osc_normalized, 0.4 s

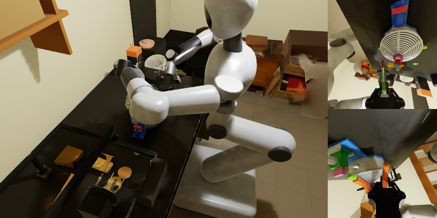R 330 -77 126, -3 76 -65, -95 17 25, 19. L 378 -8 250, -31 -61 -73, 95 -18 -25, 14. Camera 44 879 976, 21 -69 -69, -96 -29 0

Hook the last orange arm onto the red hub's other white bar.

[0.000, 0.000, 0.000, 0.000, 0.000, 0.000, 1.00, -0.026, -0.035, -0.064, 0.000, 0.000, 0.000, 1.00]
